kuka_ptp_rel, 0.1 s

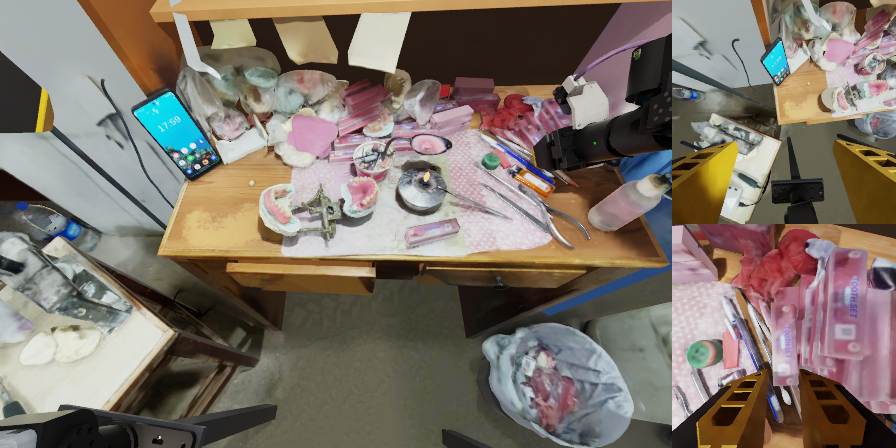R joints -2 122 84 -20 -10 -18, 517 -298 190, 53 16 -83, 33 -95 2, 25. L joints 12 78 97 -83 7 12, 279 347 454, 46 -2 -89, -4 -100 0, 93. Camera 108 12 612, 48 11 -87, 12 -99 -6

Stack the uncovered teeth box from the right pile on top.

R: PTP_REL {A1 -0.08, A2 -0.93, A3 -0.25, A4 0.05, A5 -0.05, A6 -0.06}
R: GRIP(13.5)
